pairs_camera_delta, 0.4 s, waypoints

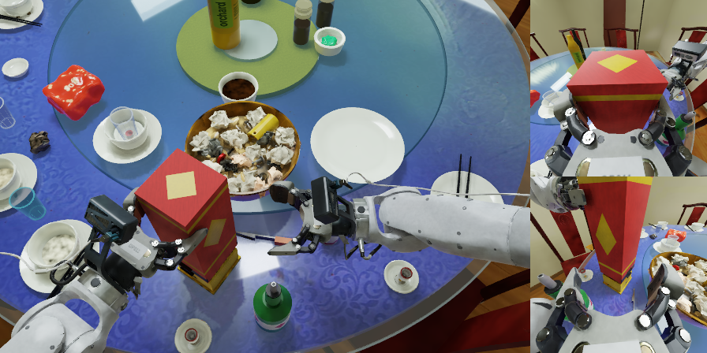R 2 78 744, -100 0 0, 0 -85 52, 115. L -139 50 666, 56 -71 43, 83 48 -30, 117. Camera 900, 0 -52 -85

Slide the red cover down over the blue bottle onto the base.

R: position x=+0 y=+0 z=+0 rotation rx=+0.0 ry=-0.2 rz=+0.0 grip=+1 | L: position x=+4 y=+5 z=+9 rotation rx=+0.0 ry=+0.0 rz=+0.1 grip=-40
